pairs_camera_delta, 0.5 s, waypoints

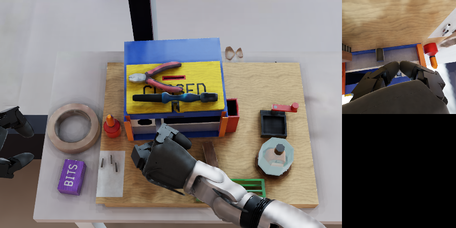R -24 54 875, -14 -45 88, -99 0 -15, 0, tips -9 75 122, -9 82 120, -47 34 57. L -243 51 763, 64 11 76, 0 -99 14, 26, tips 25 60 120, 28 93 125, 51 33 44. Camera 892, -1 -45 -89

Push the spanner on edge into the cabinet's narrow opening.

R: position x=+0 y=-14 z=+7 rotation rx=-0.2 ry=+0.0 rz=+0.0 thumb thumb_x=+0 thumb_y=+0 thumb_z=+0 | L: position x=+0 y=+0 z=+0 rotation rx=+0.1 ry=+0.0 rz=+0.0 grip=+6 thumb thumb_x=+0 thumb_y=+0 thumb_z=+0 index index_x=+0 index_y=+0 index_z=+0
